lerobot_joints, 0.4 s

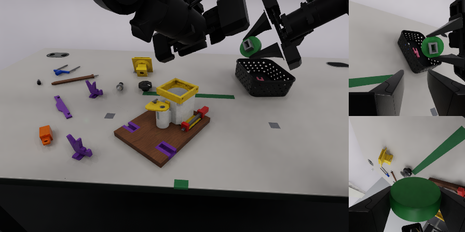R joints -1 113 72 -29 -50 66, 406 -188 154, 22 77 -59, -73 -26 -63, 52. L joints -58 103 56 25 -19 -39, 320 -68 186, 72 -55 -42, -34 -81 48, 30. Camera -110 -2 301, 80 2 -60, 4 -100 2
{"right_j1.pos": -1.0, "right_j2.pos": 113.4, "right_j3.pos": 71.6, "right_j4.pos": -28.9, "right_j5.pos": -50.3, "right_j6.pos": 65.6, "right_grip.pos": 66, "left_j1.pos": -58.4, "left_j2.pos": 102.8, "left_j3.pos": 55.6, "left_j4.pos": 24.9, "left_j5.pos": -18.6, "left_j6.pos": -38.8, "left_grip.pos": 37}

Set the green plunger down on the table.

{"right_j1.pos": 4.1, "right_j2.pos": 108.9, "right_j3.pos": 57.4, "right_j4.pos": -6.4, "right_j5.pos": -54.5, "right_j6.pos": 94.1, "right_grip.pos": 51, "left_j1.pos": -58.4, "left_j2.pos": 102.8, "left_j3.pos": 55.6, "left_j4.pos": 24.9, "left_j5.pos": -18.6, "left_j6.pos": -38.8, "left_grip.pos": 37}
